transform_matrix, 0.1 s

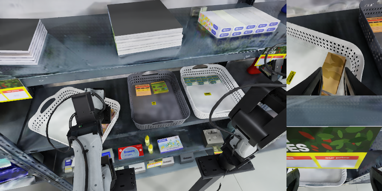R 192 -393 315, 85 0 -53, 0 -100 1, 98. L 254 229 125, 80 -11 -59, -14 -99 0, 33. Camera -176 124 662, 66 -10 -74, -16 -99 0
right matrix: 0.532 0.003 0.847 0.192 0.007 -1.000 -0.001 -0.393 0.847 0.006 -0.532 0.315; gripper: 0.098
left matrix: 0.583 -0.138 0.801 0.254 -0.079 -0.990 -0.114 0.229 0.809 0.003 -0.588 0.125; gripper: 0.033

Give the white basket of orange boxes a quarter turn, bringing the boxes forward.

right matrix: 0.531 0.003 0.847 0.192 0.007 -1.000 -0.001 -0.393 0.847 0.006 -0.531 0.315
left matrix: 0.593 -0.240 0.768 0.258 -0.194 -0.969 -0.153 0.208 0.781 -0.058 -0.622 0.127; gripper: 0.035
